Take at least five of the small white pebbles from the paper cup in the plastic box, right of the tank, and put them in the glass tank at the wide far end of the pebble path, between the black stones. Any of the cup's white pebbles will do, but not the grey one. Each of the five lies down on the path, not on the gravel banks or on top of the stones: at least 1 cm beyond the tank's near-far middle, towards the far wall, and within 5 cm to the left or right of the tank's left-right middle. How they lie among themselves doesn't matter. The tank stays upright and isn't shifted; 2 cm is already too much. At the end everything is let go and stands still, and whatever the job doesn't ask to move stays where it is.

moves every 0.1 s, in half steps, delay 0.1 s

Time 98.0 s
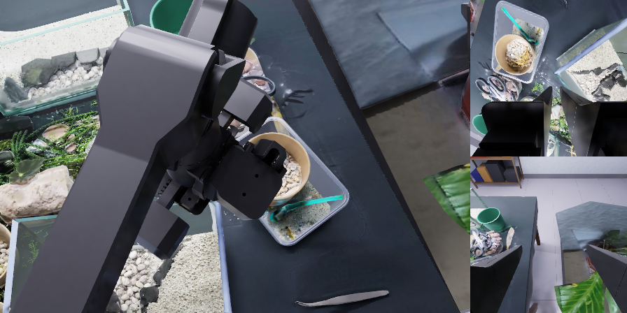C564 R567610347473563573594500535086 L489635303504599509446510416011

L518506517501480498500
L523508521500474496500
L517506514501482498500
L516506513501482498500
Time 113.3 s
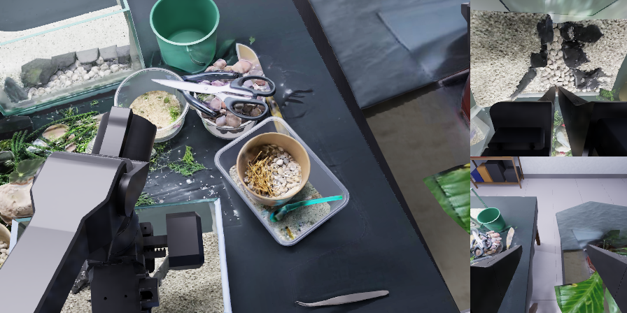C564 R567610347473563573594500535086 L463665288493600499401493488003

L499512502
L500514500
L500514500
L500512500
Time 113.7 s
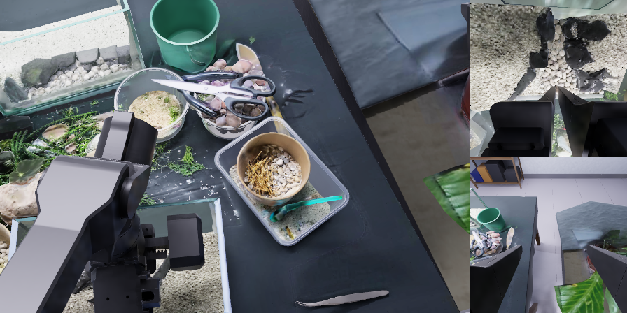C564 R567610347473563573594500535086 L463668289493600499401493488003

L500510500
L500510500
L498510499
L500508500
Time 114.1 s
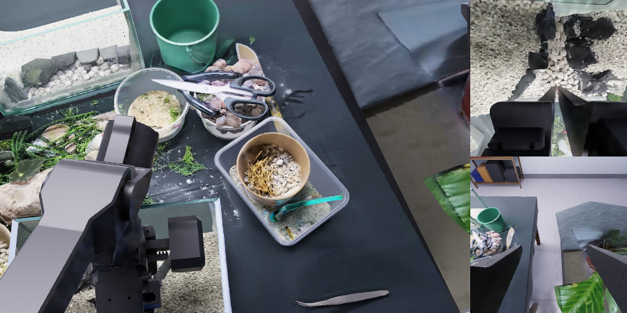C564 R567610347473563573594500535086 L463670289493600499401493488003

L500510500
L500510500
L500510500
L500510500
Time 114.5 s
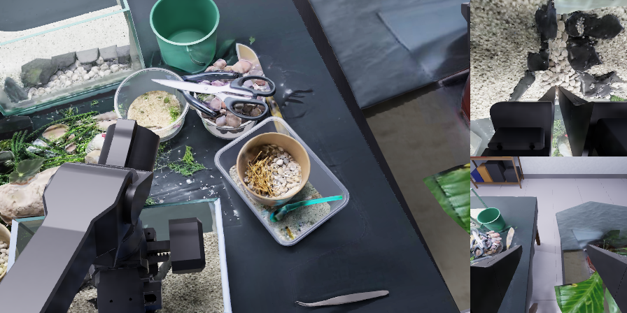C564 R567610347473563573594500535086 L463671289493600499401493488003

L500508500
L500508500
L500508500
L499504502500502500514
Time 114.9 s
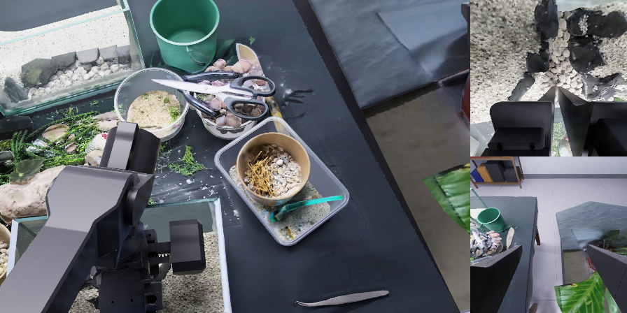C564 R567610347473563573594500535086 L463673289493600499401493488003

L498502499500502500512
L500500500500500500505
hold
hold
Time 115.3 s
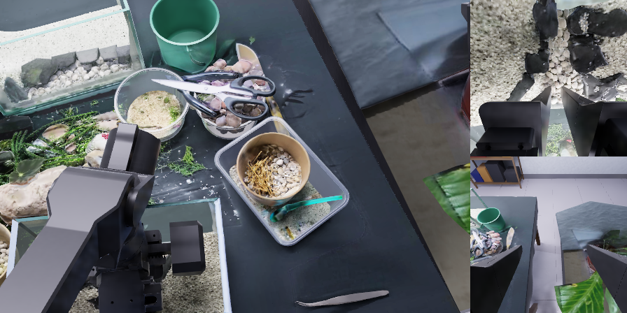C564 R567610347473563573594500535086 L463674289493600499401493489014

hold
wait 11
L499488497
L499476497
L500468500
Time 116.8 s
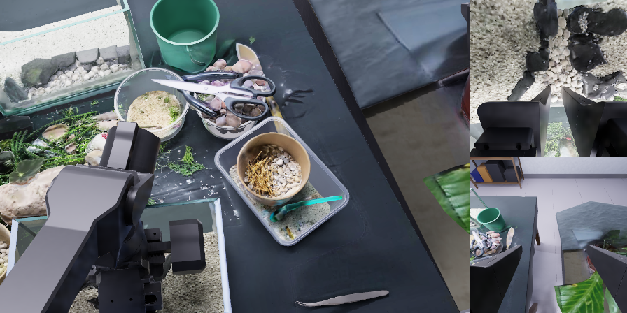C564 R567610347473563573594500535086 L463672289493600499401493489015

L500470500
L502470501
L502470496
L502470496
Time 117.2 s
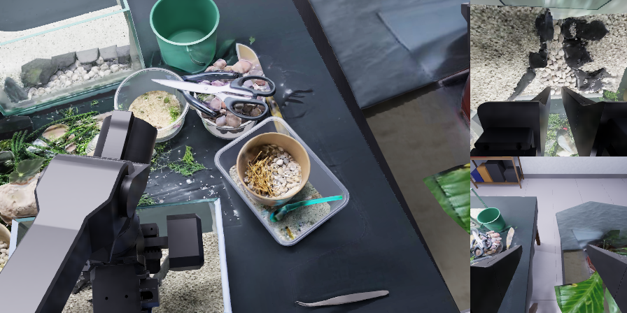C564 R567610347473563573594500535086 L463667289493600499401492489015

L500470496
L501472494
L501470494
L501472494
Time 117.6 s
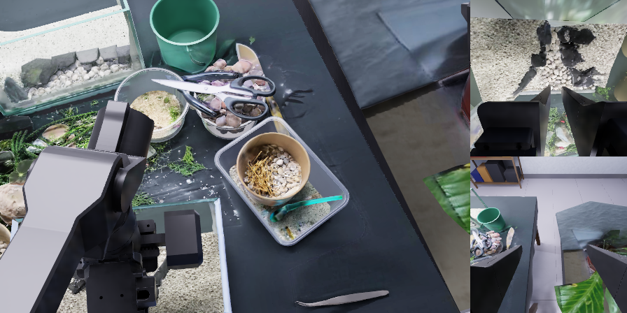C564 R567610347473563573594500535086 L463660288493600499401492489015

L499472497
L500472500
L500470500
L500470500
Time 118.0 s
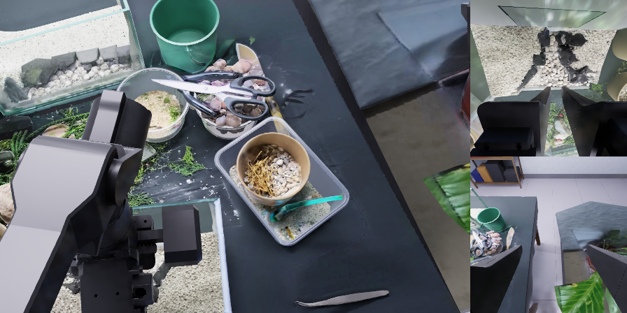C564 R567610347473563573594500535086 L463655287493600499401492489015

L500470500
L500470500
L501470498502500496500
L504472497
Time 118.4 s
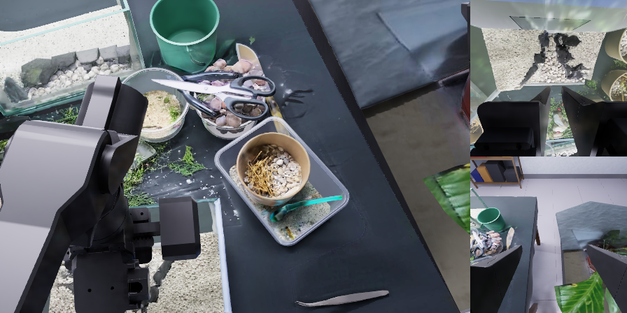C564 R567610347473563573594500535086 L463649287493600499401493489015

L507470499505502496500
L505470498505502496500
L504470500505500496500
L503472499504500497500
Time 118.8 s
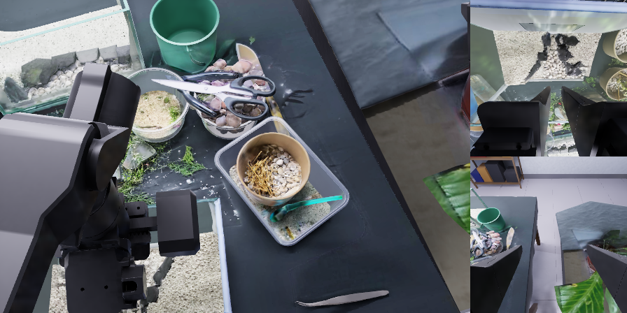C564 R567610347473563573594500535086 L464643287496600502401496489015

L504472500504500497500
L505472498505500496500
L505470498505500496500
L505470498505502496500
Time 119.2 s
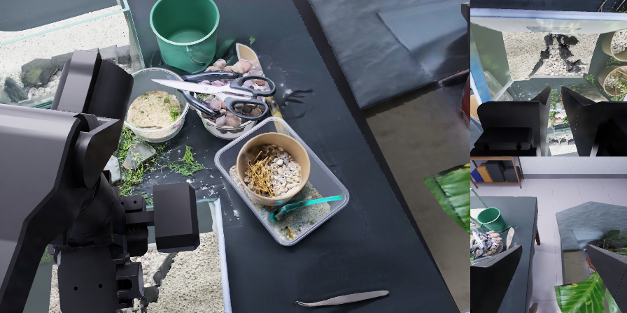C564 R567610347473563573594500535086 L465638287498600504401498489015

L505470498
L504474500502500496500
L503484499
L500494500
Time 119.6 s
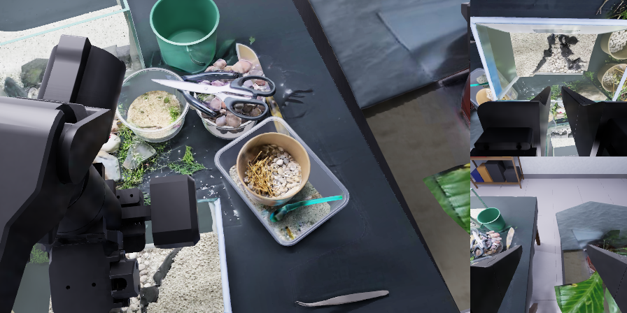C564 R567610347473563573594500535086 L466632287500600506401501489015

hold
hold
hold
hold
